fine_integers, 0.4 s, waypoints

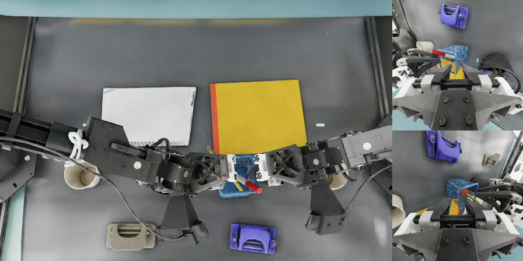R -50 -119 99, -6 57 -82, -8 81 58, 35. L -57 -29 107, 5 -51 -86, -8 86 -51, 27. Camera -160 -8 785, 28 3 -96, 1 -100 -2
-4994,-11913,9878,1539,-29571,-9368,3470,-5714,-2920,10715,-1380,30051,-8218,2697

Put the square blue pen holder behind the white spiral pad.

-4696,-11224,9125,1387,-29588,-9369,3368,-5355,-3476,9318,-1571,30061,-8018,2576
